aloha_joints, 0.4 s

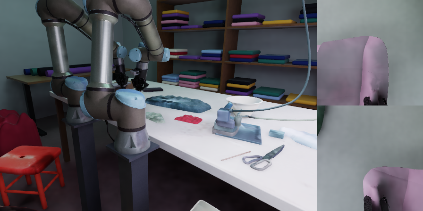R joints 118 -78 113 -129 -79 19, 381 173 112, -4 20 -98, -16 97 20, 10. L joints 96 -92 128 -126 -103 4, 392 347 114, 1 -21 -98, -5 98 -21, 9. Camera -490 -863 432, 69 67 -29, 70 -72 0
[1.675, -1.600, 2.227, -2.197, -1.791, 0.062, 0.10, 2.051, -1.357, 1.976, -2.256, -1.384, 0.327, 0.11]

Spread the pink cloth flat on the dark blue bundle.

[1.486, -1.499, 2.091, -2.217, -1.786, -0.182, 0.00, 1.844, -1.334, 1.881, -2.140, -1.374, 0.070, 0.00]
